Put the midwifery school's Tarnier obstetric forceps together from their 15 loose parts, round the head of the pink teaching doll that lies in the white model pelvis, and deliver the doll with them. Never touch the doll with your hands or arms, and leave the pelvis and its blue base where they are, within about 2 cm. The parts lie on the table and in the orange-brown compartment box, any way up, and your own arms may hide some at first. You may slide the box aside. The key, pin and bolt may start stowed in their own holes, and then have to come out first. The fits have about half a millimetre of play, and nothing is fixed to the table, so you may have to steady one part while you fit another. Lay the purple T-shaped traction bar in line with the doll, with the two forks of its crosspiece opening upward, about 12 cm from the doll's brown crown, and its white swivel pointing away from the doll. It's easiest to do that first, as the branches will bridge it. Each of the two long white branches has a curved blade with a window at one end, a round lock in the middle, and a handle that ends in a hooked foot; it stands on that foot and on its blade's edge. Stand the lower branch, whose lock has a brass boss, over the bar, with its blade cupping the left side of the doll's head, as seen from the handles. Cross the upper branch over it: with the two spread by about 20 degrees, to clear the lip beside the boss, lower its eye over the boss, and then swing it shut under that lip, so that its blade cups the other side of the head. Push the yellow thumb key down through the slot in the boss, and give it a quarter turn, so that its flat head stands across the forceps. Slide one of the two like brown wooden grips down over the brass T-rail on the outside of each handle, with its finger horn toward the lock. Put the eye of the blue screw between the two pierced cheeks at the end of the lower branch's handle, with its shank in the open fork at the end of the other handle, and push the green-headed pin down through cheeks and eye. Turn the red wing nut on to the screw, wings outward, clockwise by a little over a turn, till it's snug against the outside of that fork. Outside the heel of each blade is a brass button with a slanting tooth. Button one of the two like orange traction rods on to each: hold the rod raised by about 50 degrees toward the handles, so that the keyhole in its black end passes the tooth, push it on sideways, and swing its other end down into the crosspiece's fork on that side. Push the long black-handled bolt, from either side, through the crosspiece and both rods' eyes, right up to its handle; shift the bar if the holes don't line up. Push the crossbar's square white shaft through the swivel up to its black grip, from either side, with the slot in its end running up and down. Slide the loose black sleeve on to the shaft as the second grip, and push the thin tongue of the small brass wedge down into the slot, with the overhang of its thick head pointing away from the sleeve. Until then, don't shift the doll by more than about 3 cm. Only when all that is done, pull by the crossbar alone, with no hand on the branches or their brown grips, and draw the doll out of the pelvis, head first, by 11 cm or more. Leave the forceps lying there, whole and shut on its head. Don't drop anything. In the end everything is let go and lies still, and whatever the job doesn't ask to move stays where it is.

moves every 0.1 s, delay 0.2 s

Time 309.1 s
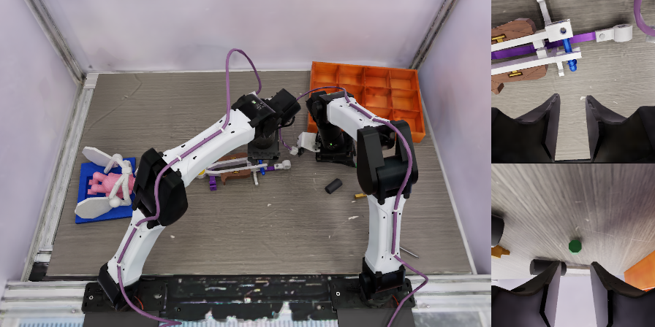C561 R574736381531595495516500599032 L511715372504594534600497496026

R509514497
R509514497
R509514496
R508511496
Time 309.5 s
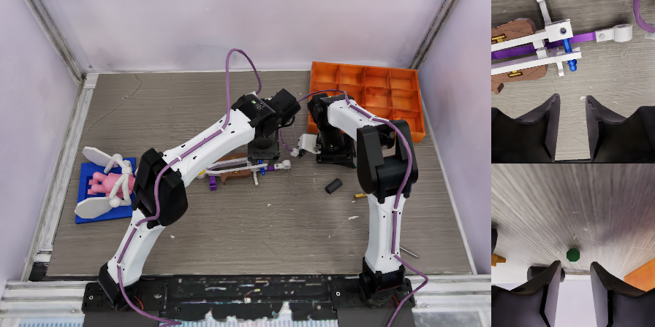C561 R574738381531595496516499599032 L511715372504594534600497496026

R507509497
R507507497
R507507496
R507506496
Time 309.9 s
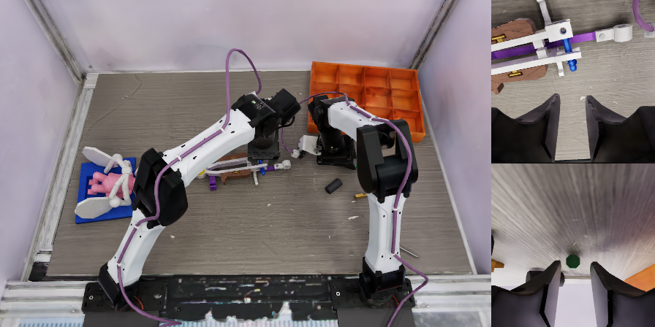C561 R575740381531595496516499599032 L511715372504594534600497496026

R507506496
R506505496
R503503498
R501502499
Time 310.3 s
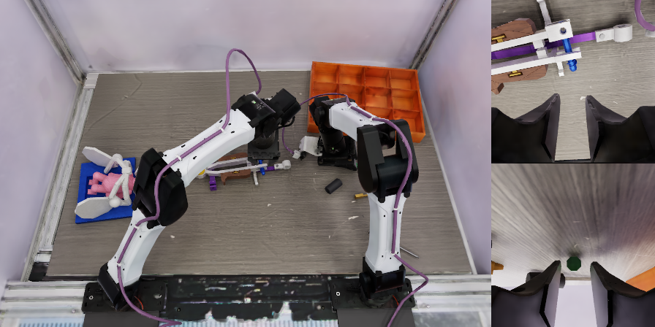C561 R576741381531595495517500599032 L511715372504594534600497496026

hold
R500500500500500500468
R500500499500500500468
R500500499500500500480
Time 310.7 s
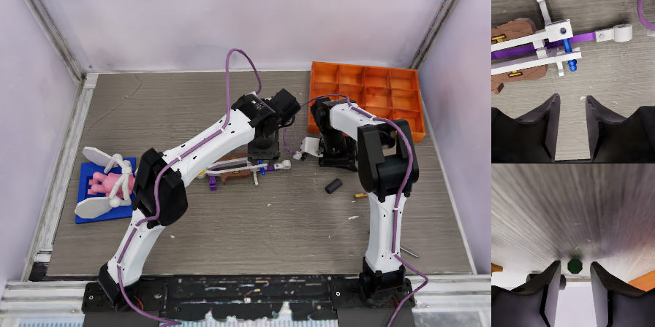C561 R577741381532595495517500599020 L511715372504594534600497496026

R499500499500500500488
R499500500500500500488
R499500500500500500488
hold
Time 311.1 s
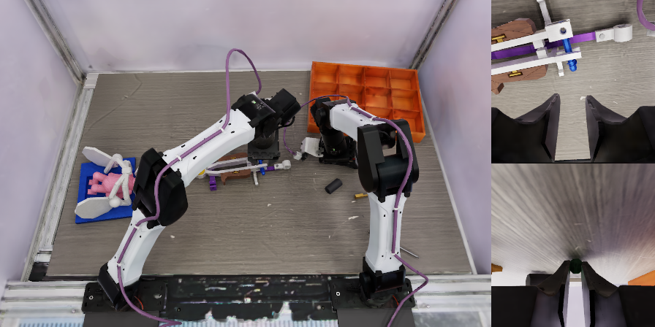C561 R577741380532595495517500599013 L511715372504594534600497496026

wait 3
R499497500 L498495495499501500540
R499494500 L496491490499502501540
R494488500500500503490 L491482479498504501540
R488482501500500507490 L487474470498505501525
R484478503500500509490 L486473465497507502519
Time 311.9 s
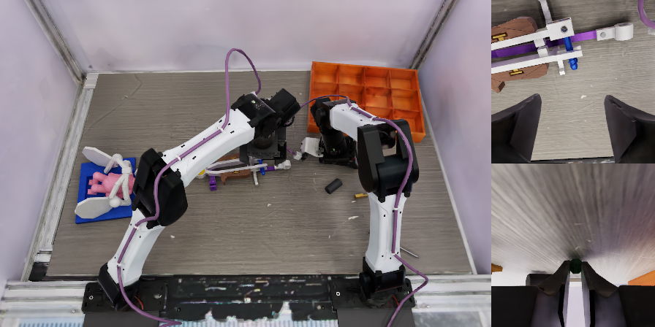C561 R577741380532595495517500599013 L511713371504594533600497496070

R476476506502500514490 L482476460496508503508
R470476507503499517490 L480483460495508504500
R465477506503499520490 L476489458493508506500
R470478505503498516490 L482496469494506506500
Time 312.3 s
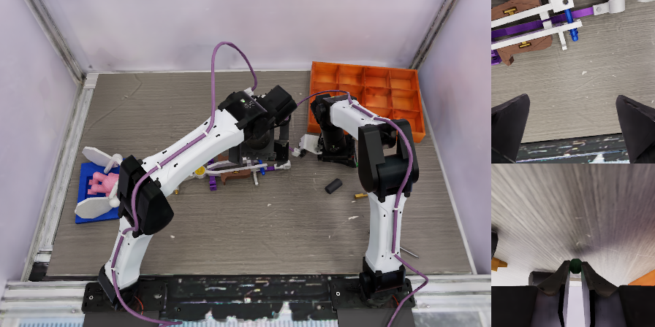C561 R574739381525597493518503598013 L507701362508594534599494491088

R467478506504497517490 L482495469495507506500
R463479506504497518490 L479496466495507506500
R459479507504497521490 L474494460494508506500
R465479508504497517490 L479495469495507505500
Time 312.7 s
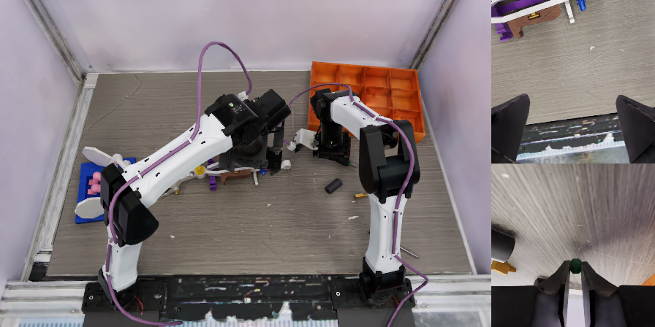C561 R568738381514599493517505598013 L503695354509594532599495487088

R464479508504497518490 L479493470495507504500
R462479507504496519490 L477496469495507505500
R457478507504496522490 L472499462494508507500
R464479507505496518490 L478501469494507506500
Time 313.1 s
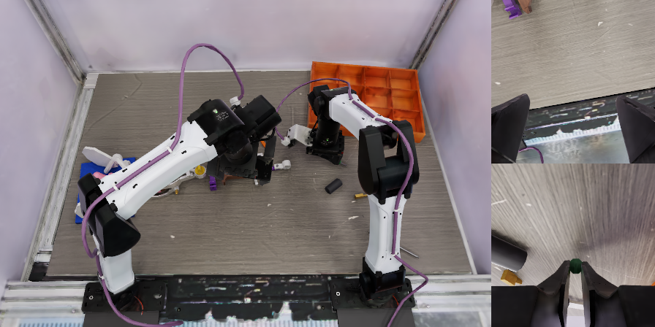C561 R561737382501600493516507599013 L498689346510595530598495481088

R457476508505495522490 L486503480495505505500
R450473510506495525490 L493509491496503505500
R455473510507495523490 L496515495496502506500
R450470511507495525490 L498515496496502506500
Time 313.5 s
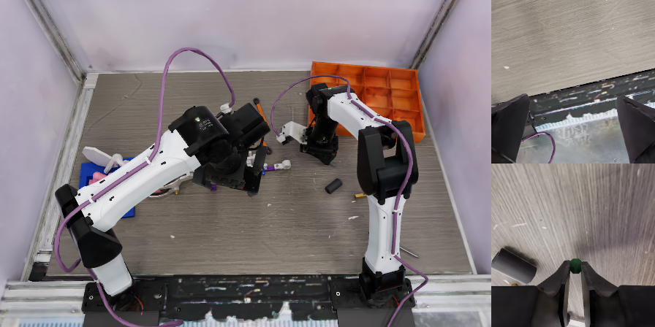C561 R552736382485598491512511599013 L492685338511595529597496477088

R446467510507494528490 L498515496496502506500
R453469510507495524490 L498514497496502505500
R449465510507494527490 L499513498497502504500
R446461509508493529490 L500509499498501503500
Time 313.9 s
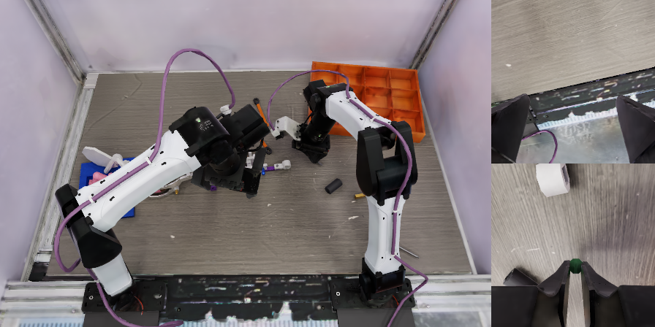C561 R542734382468594491508512599013 L491687337509596527597498476088

R453462510508494525490 L501504500
R450457509508493527490 L502500501
R446453508508492529490 L501498501
R453456507508493526490 L501498501
